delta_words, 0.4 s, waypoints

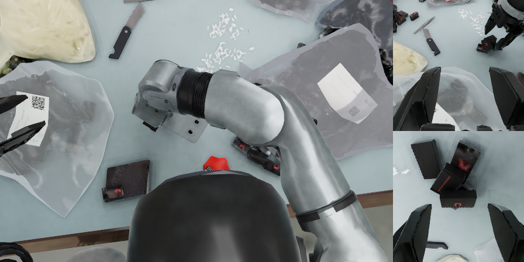R -68 652 160, -3 97 23, -56 18 -81, 54. L -266 538 118, 74 39 54, 60 -3 -80, 48. Camera 698, 0 99 16, 100 0 0

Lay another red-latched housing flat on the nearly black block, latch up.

R down 17 away 6 tipaway 1 open 1 L right 0 open 1
